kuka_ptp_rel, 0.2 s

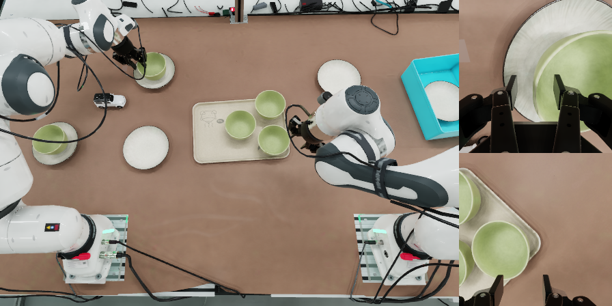R joints 12 -19 40 -155 22 150 79, 286 -184 193, 14 14 -98, -70 -69 -19, 46. L joints 2 43 -8 -93 -8 136 2, 688 427 57, 0 -19 -98, -1 -98 19, 45. Camera -39 22 1038, 32 2 -95, 0 -100 -2

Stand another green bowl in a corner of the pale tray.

R: GRIP(45.1)
L: PTP_REL {A1 0.01, A2 0.09, A3 -0.01, A4 0.10, A5 0.01, A6 0.03, A7 0.10}
L: GRIP(40.8)
